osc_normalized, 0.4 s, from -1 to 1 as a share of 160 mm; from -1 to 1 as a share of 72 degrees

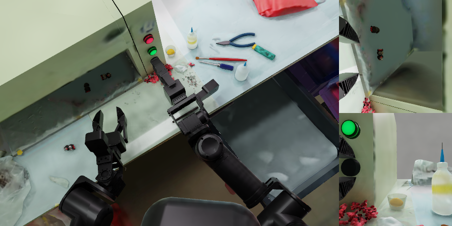R 554 124 79, 85 53 0, 0 0 -100, 30. L 393 269 72, 92 19 -34, 20 -98 0, 50. Camera 147 -4 878, 29 10 -95, 1 -100 -10

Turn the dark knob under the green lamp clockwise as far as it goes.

[-0.007, 0.000, 0.001, -0.002, -0.003, 0.003, -0.04, 0.000, 0.000, 0.000, 0.000, 0.000, 0.000, -0.08]
